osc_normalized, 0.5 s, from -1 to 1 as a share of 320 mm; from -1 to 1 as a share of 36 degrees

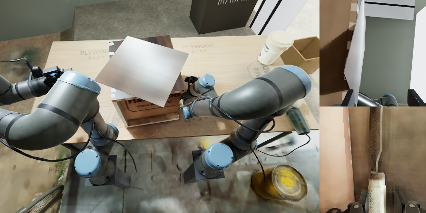R 430 -205 21, 23 29 -93, 5 -96 -29, 40. L 336 332 418, 32 -95 1, 9 4 100, 74. Camera -162 -15 1014, 48 -3 -88, -6 -100 0

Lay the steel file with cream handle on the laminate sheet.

[0.003, -0.032, -0.004, -0.138, -0.080, 0.031, 0.22, 0.000, 0.000, 0.000, 0.000, 0.000, 0.000, -0.69]
